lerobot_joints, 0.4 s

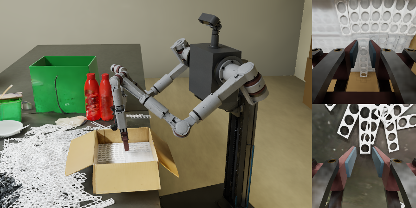R joints 145 -94 -107 -83 14 129 10, 511 -152 26, 14 3 -99, 24 -97 0, 31. L joints -145 -88 128 -80 -43 128 -35, 568 250 94, -13 2 -99, -22 -98 1, 20. Camera 941 1678 839, -32 -88 -34, -94 34 0
{"right_j1.pos": 145.4, "right_j2.pos": -94.3, "right_j3.pos": -106.6, "right_j4.pos": -83.3, "right_j5.pos": 14.3, "right_j6.pos": 129.0, "right_j7.pos": 9.6, "right_grip.pos": 40, "left_j1.pos": -144.7, "left_j2.pos": -88.1, "left_j3.pos": 127.9, "left_j4.pos": -80.0, "left_j5.pos": -42.7, "left_j6.pos": 127.5, "left_j7.pos": -35.1, "left_grip.pos": 26}

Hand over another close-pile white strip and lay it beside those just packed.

{"right_j1.pos": 144.7, "right_j2.pos": -94.1, "right_j3.pos": -106.9, "right_j4.pos": -83.2, "right_j5.pos": 14.3, "right_j6.pos": 128.4, "right_j7.pos": 9.6, "right_grip.pos": 22, "left_j1.pos": -142.6, "left_j2.pos": -87.4, "left_j3.pos": 128.5, "left_j4.pos": -81.3, "left_j5.pos": -42.0, "left_j6.pos": 126.5, "left_j7.pos": -35.1, "left_grip.pos": 37}
